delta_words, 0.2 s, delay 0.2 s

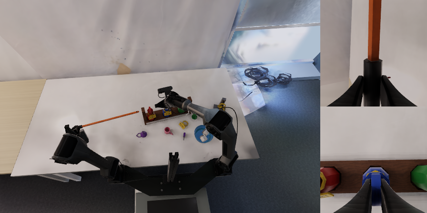R 20 891 553, -11 90 41, 97 0 26, 10. L -524 912 401, -14 43 89, 12 90 -42, 20. Camera 1031, -2 86 52, 100 3 0

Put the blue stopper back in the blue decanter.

R down 11 tipaway 0 close 5 L right 0 tipaway 0 close 20
